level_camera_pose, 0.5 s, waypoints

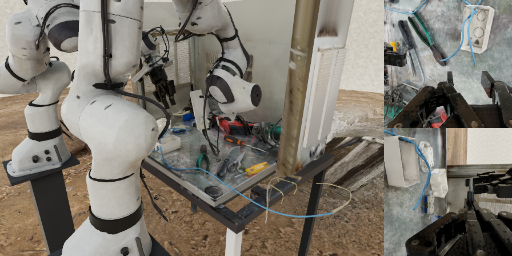R -15 325 1015, -62 34 70, -22 -94 26, 4. L -97 340 1114, 38 84 -39, -62 54 57, 45. Camera 520, 0 37 93, 100 0 0
R496581504438534570478406526004 L476585529538584461438554557045

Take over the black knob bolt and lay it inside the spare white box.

R496581504438534570478406526000 L479578517546573450449568553038
